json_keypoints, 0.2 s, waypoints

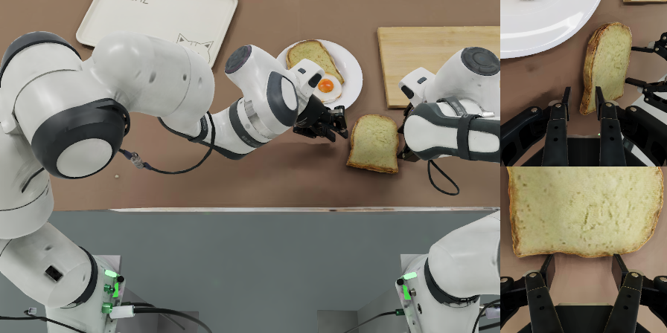R 301 -336 19, 2 12 -99, 99 -13 1, 63. L 313 -182 43, -9 -66 -74, -7 -74 67, 31. Camera -211 16 1063, 40 1 -92, 0 -100 -1
{"right": {"points": [298.1, -350.1, 138.1, 259.9, -330.6, 18.6, 342.0, -341.2, 19.3]}, "left": {"points": [323.1, -102.1, 131.8, 311.0, -200.3, 59.4, 314.5, -162.9, 25.7]}}

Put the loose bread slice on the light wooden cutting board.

{"right": {"points": [300.9, -351.6, 129.8, 261.8, -325.8, 11.7, 344.4, -335.8, 11.5]}, "left": {"points": [330.3, -115.2, 119.0, 318.6, -213.2, 46.4, 322.9, -176.2, 13.0]}}
